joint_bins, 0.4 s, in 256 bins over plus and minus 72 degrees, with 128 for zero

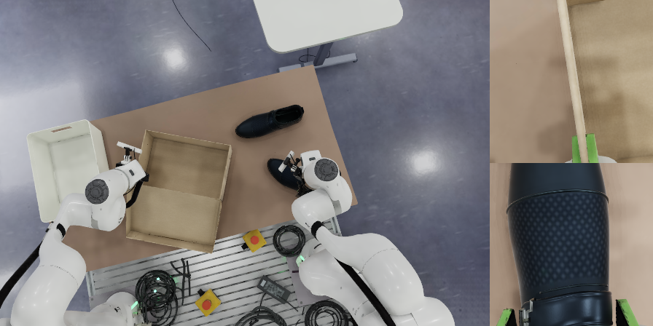R joints 10 -42 -16 -174 -14 134 -34, 285 -422 60, 0 0 -100, 69 -72 0, 85. L joints -19 -8 -6 -144 1 157 2, 482 180 91, 28 -13 -95, -42 -91 0, 7. Camera 199 -155 1445, 15 -4 -99, -25 -97 0

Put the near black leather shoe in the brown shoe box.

128 125 129 129 129 124 128 100 128 128 128 128 128 128 128 1
